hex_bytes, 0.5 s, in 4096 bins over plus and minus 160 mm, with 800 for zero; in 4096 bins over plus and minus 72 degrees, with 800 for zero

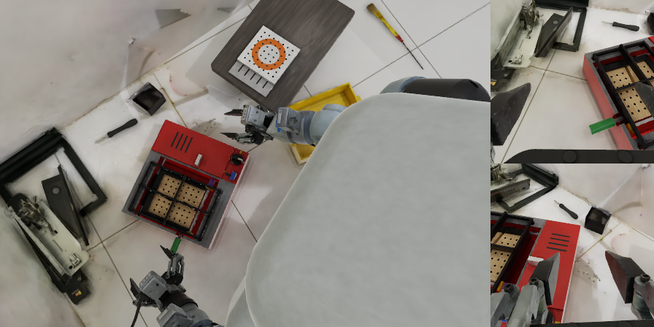R -50 968 303, -80 56 21, 19 -10 98, 50. L -239 972 -40, -59 59 55, 66 -3 75, 101. Camera 1200, 0 98 20, 100 0 0

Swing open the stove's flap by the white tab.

73E651A5AA4E77A4D4AB2800800800800800800000
